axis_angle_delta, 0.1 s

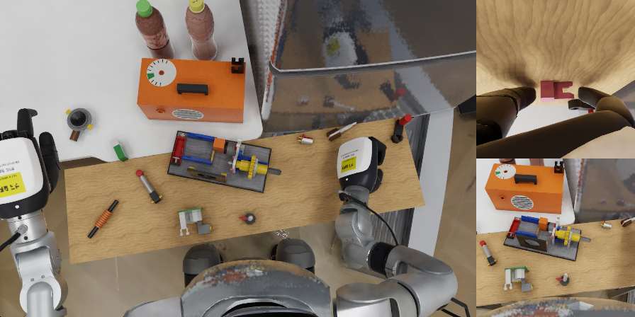R 286 -318 16, 20 -63 -75, 97 24 5, 53, tips -18 89 193, -20 156 200, -18 100 111, -38 101 107, -57 106 101. L 321 355 289, 81 0 -59, 58 10 81, 34, tips 10 98 191, 12 147 197, 12 102 112, 31 108 109, 49 113 101. Camera 117 22 891, 21 -1 -98, -5 -100 0

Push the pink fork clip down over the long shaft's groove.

right position: 0.0 0.5 0.0; rotation: 0.76 0.52 0.39 1.2; gripper: 6.1; thumb: 0.0 0.1 0.0; index: 0.0 0.0 0.0; middle: 0.0 0.0 0.0; ring: 0.0 0.0 0.0; little: 0.0 0.0 0.0
left position: 0.0 0.0 0.0; rotation: -0.57 0.65 -0.51 0.1; gripper: 4.0; thumb: 0.0 0.0 0.0; index: 0.0 -0.1 0.0
